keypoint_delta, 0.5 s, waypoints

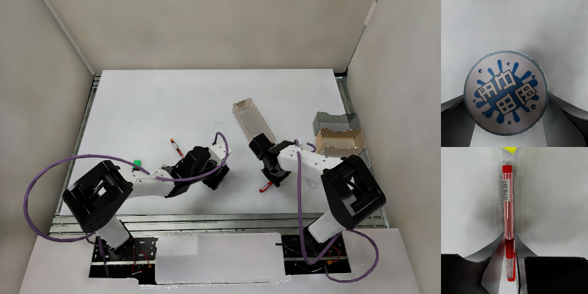R 200 911 398, 35 89 28, 61 1 -79, 10. L -14 895 418, 60 60 52, 66 -1 -75, 64. Camera 929, 0 86 50, 100 0 0

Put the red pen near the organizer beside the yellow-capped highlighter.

R502503499512499489499498506 L495507497489500514510497491
